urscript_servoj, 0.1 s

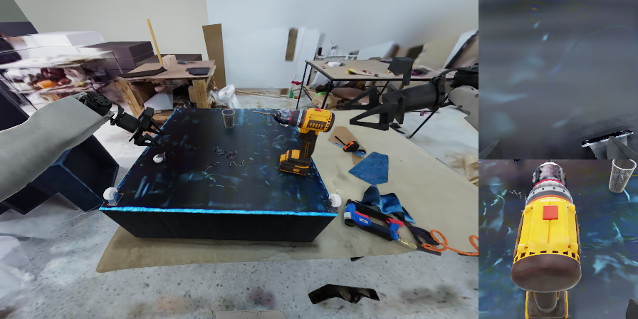R joints -59 -79 45 108 -68 -34 52, 550 -259 250, 31 85 -44, 94 -34 0, 89. L joints 77 67 -74 -77 33 6 76, 669 389 83, 18 -63 -76, -98 -8 -17, 65. Torso joints -52. Base. Head 0 43. Camera 157 62 450, 72 0 -69, -1 -100 -1
servoj([-1.0348, -1.3745, 0.7786, 1.8928, -1.1855, -0.5929, 0.9033]) # right
rq_move(2) # right
servoj([1.3500, 1.1653, -1.2895, -1.3396, 0.5690, 0.1107, 1.3335]) # left
rq_move(72) # left
set_torso([-0.052])
set_base([0.000, 0.000, 0.0000])
set_head([0.0000, 0.7556])

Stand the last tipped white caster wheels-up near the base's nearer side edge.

rq_move(1) # right
servoj([1.3077, 1.2221, -1.2760, -1.3557, 0.6615, 0.1135, 1.3007]) # left
rq_move(71) # left
set_base([0.000, 0.000, 0.0002])
